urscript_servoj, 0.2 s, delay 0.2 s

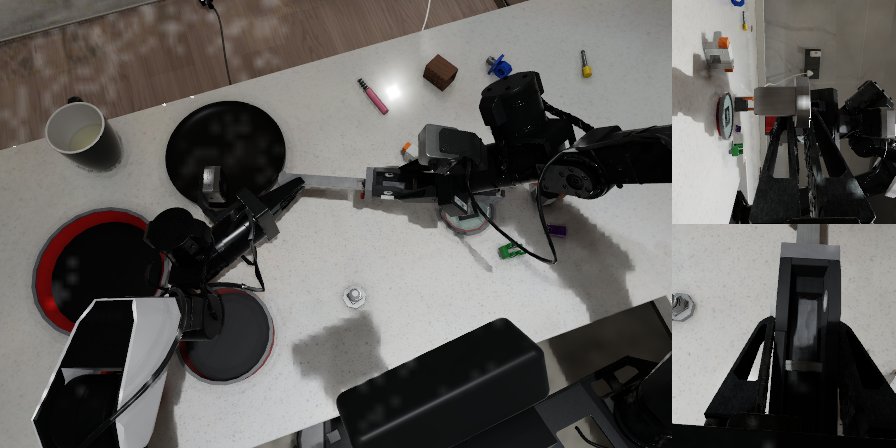R joints 15 96 -54 -10 32 -36, 383 -144 126, 39 69 -61, 87 -49 0, 34. L joints -24 132 -69 -71 -49 -77, 449 -7 110, 28 -96 2, 1 2 100, 6. Camera 186 51 718, 29 -13 -95, -41 -91 0
servoj([0.2686, 1.6694, -0.9511, -0.1659, 0.5515, -0.6271]) # right
rq_move(169) # right
servoj([-0.4254, 2.3063, -1.1987, -1.2361, -0.8535, -1.3514]) # left
rq_move(240) # left

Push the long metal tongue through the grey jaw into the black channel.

rq_move(255) # right
servoj([-0.4448, 2.3078, -1.1955, -1.2364, -0.8357, -1.3445]) # left
rq_move(255) # left
